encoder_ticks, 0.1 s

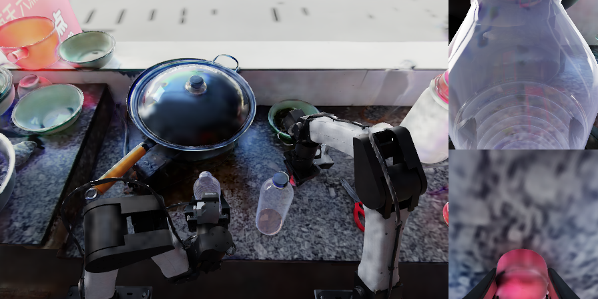R joints 17 118 82 -55 0 85, 358 -198 19, -1 0 -100, -93 -37 1, 35. L joints -71 112 26 68 -74 -18, 255 71 88, 99 6 -9, 6 -100 0, 69. Camera -116 9 791, 60 2 -80, 2 -100 -1
2245,3396,2985,1425,2049,3021,35,1243,3326,2342,2817,1211,1846,69

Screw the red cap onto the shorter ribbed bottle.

2271,3350,3059,1319,2060,2928,24,1250,3202,2327,2709,1268,1877,58
